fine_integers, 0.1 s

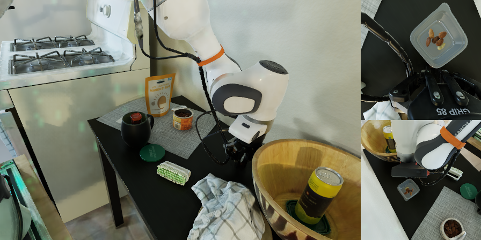R 612 -230 16, 9 8 -99, 71 -71 1, 20. Camera 95 -437 502, 61 58 -54, 71 -70 5
61192,-22950,1608,-28576,-11868,-1786,1967

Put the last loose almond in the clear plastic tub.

59995,-23306,4791,-28566,-11913,-1731,34
